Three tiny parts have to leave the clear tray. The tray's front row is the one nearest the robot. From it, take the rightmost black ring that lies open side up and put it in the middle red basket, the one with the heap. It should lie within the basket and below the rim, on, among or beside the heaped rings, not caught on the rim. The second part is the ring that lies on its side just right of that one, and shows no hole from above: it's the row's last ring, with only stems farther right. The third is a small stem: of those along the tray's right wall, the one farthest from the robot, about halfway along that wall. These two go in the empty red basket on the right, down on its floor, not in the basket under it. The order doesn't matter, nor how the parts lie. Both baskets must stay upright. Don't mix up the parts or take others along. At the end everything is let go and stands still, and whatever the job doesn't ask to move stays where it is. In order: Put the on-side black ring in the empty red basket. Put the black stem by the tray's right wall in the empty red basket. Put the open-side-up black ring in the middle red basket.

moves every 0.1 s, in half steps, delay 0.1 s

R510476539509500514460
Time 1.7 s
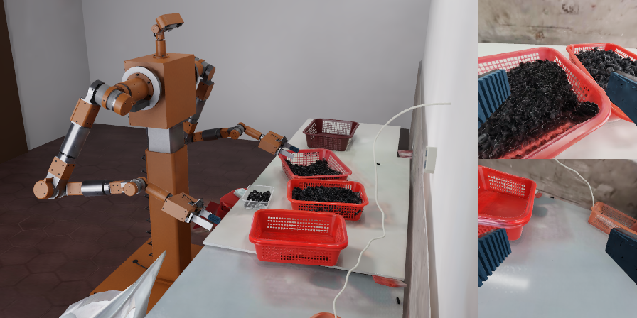C520 R480690597588536468477472407089e338672630 L567689775588535468467498406089e431685824

R518452579515500529460 L501504496
R531426591516500526460 L501504496
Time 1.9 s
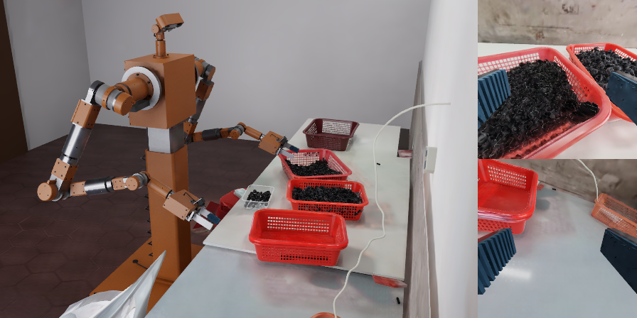C520 R480689602583546469479475406073e344676631 L567689775588535468467498406089e431685824

R530430589518500527460 L499502498
R532428588518500527470
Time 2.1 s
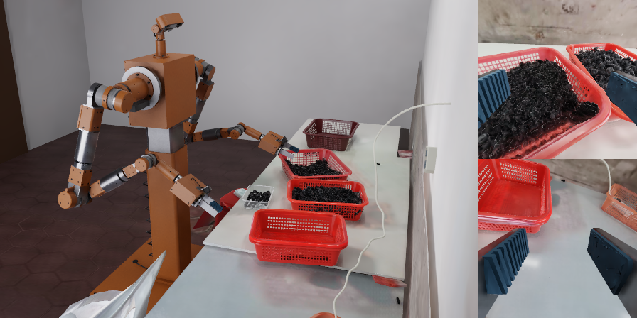C520 R483683612576558473482479404048e362683637 L567689775588535468467498406089e431685824

R535426590518500525482
R535426591518500525493
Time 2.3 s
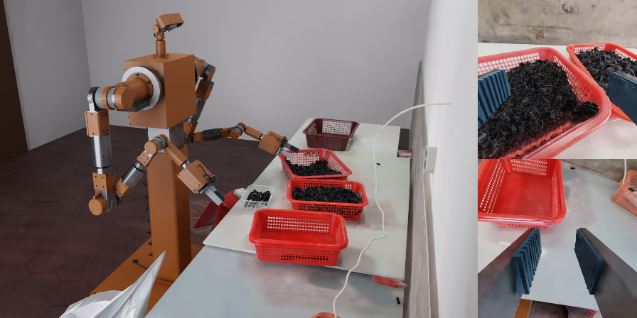C520 R485677621568569477483484403029e388687642 L567689775588535468467498406089e431685824

R533428592518500527500
R524452555511498513500
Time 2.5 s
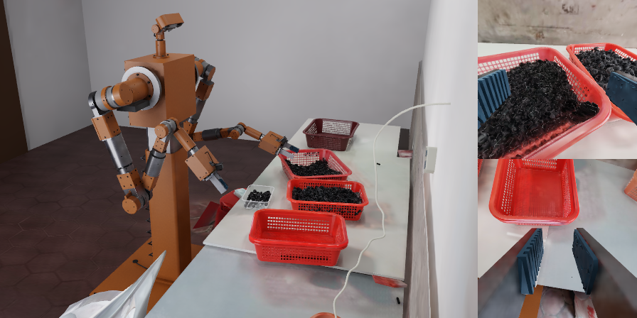C520 R488670631559578482484489402026e413685648 L567689775588535468467498406089e431685824

R512478517
R496502499
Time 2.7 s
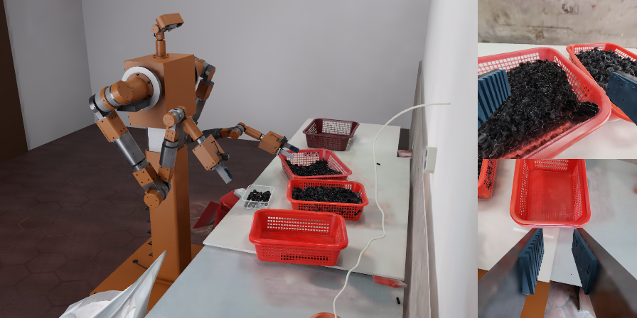C520 R491665636558580486486492401026e426680651 L567689775588535468467498406089e431685824

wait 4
R504502505e498500501
R521506522503496501500e504498505
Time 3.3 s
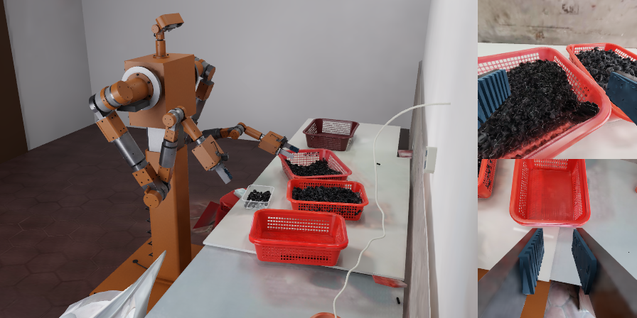C520 R491665636558580485486492401025e425681651 L567689775588535468467498406089e431685824

R540512545508494504500e512494509
R556518567512492504500e517492513
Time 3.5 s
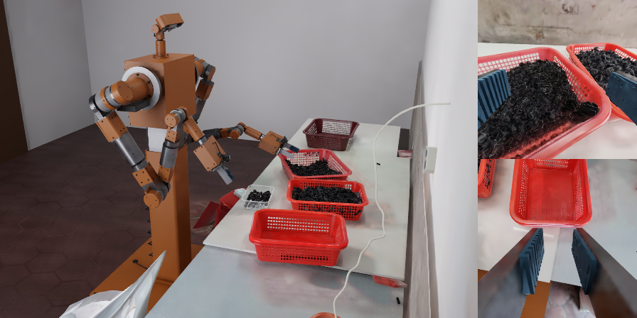C520 R493667638557581487487493401025e426680651 L567689775588535468467498406089e431685824

R567522591515490505500e523488517
R571532613516490509500e526486520
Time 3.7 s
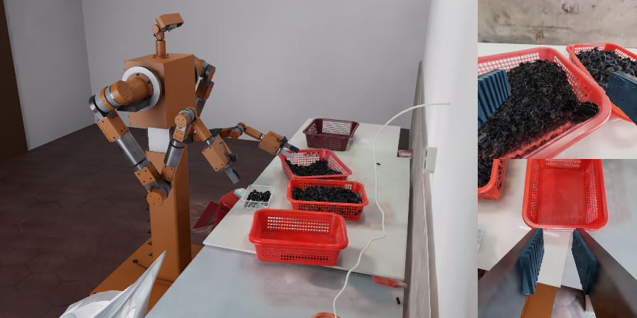C520 R500669646556583492490498401025e428679653 L567689775588535468467498406089e431685824

R569538630516488514500e532482523
R561548644516488515500e533480522
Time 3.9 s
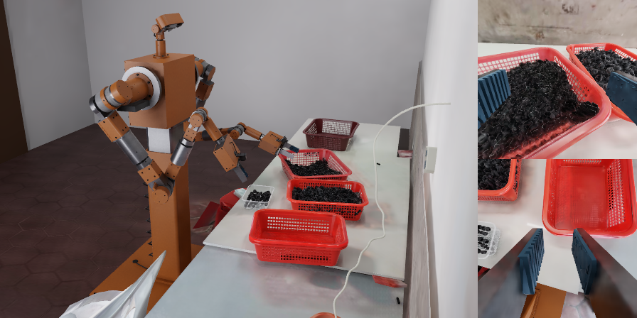C520 R507673659553585500493504400025e430678655 L567689775588535468467498406089e431685824

R553554651514492516500e532480523
R537564650509494520500e533478526
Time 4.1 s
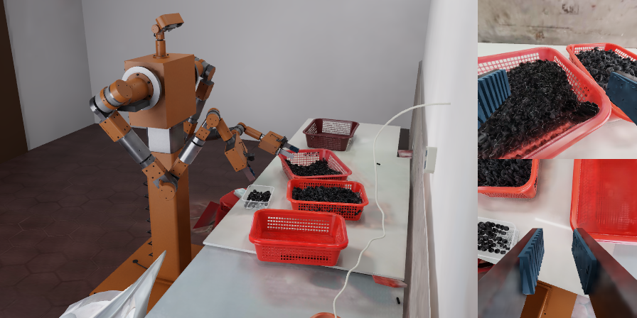C520 R514679675548588507496510401025e434676657 L567689775588535468467498406089e431685824

R523570645508496523500e533476526
R508576633506500521500e532476523
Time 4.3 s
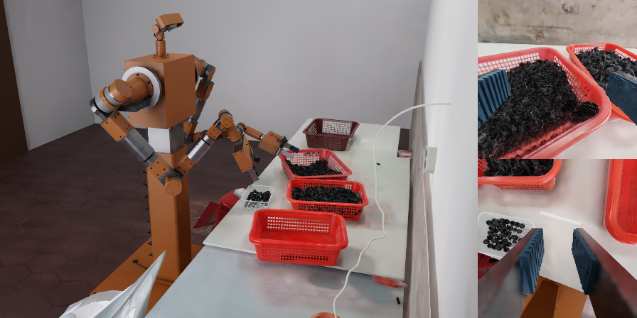C520 R517686690540591511497513401025e437674660 L567689775588535468467498406089e431685824

R498580618501504521500e529478521
R491580597497506520500e527478522
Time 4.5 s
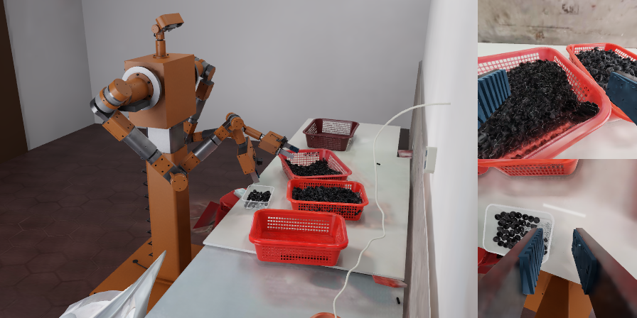C520 R518694704533594512494515401025e440671662 L567689775588535468467498406089e431685824

R487576575496508518500e524480519
R486568556495508515500e518482515
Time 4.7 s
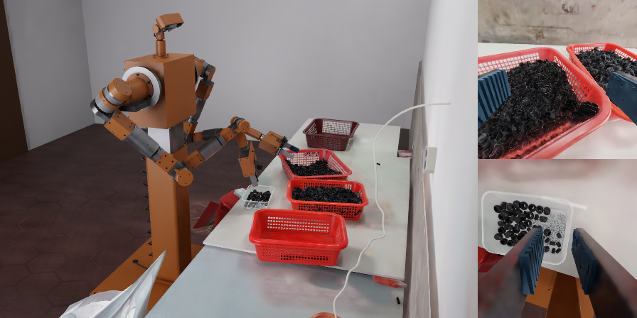C520 R517703714526596511491514401025e443669664 L567689775588535468467498406089e431685824

R486556539495508510500e515486512
R490540525496506508500e510490509
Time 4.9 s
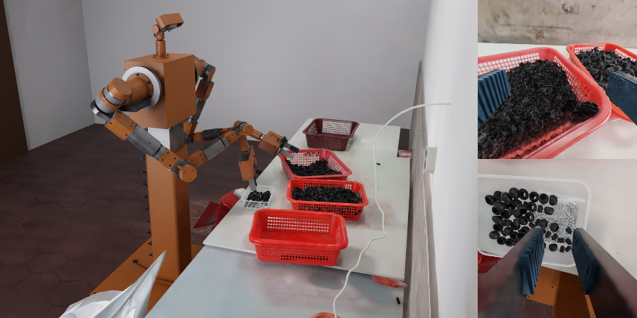C520 R516710719522597508487511402025e445667666 L567689775588535468467498406089e431685824

R493524511498504505500e506494506
R498508505e503496503
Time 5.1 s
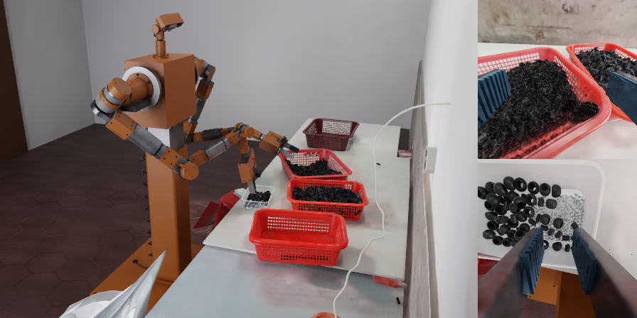C520 R515714721519598507484510402025e446666666 L567689775588535468467498406089e431685824

hold
hold
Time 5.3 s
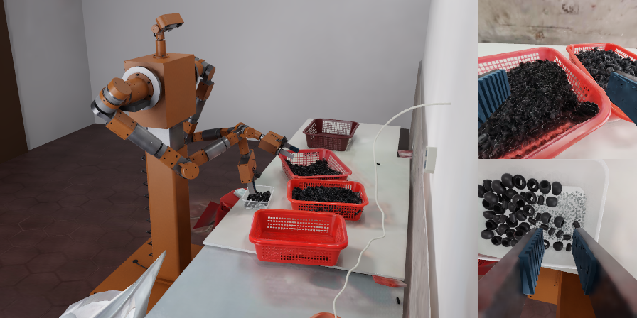C520 R514714722519598506484510402025e446666666 L567689775588535468467498406089e431685824

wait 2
R492516503
R487534505
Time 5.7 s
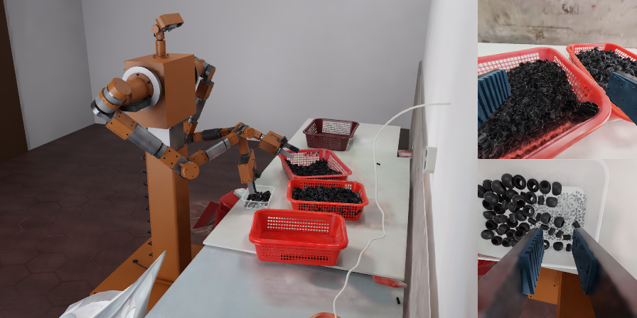C520 R515714722520598507484510402025e446666667 L567689775588535468467498406089e431685824

R485538505
R487532505
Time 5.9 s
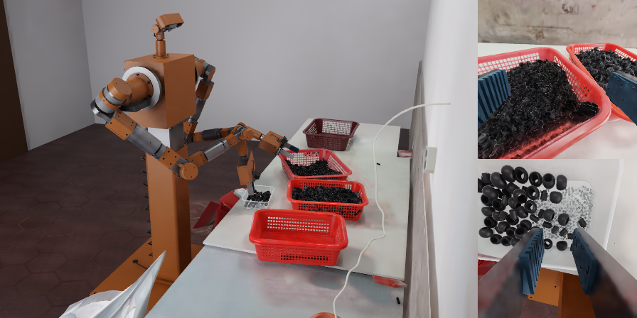C520 R513717723520598507484511402025e444667667 L567689775588535468467498406089e431685824

R488526502
R494514500
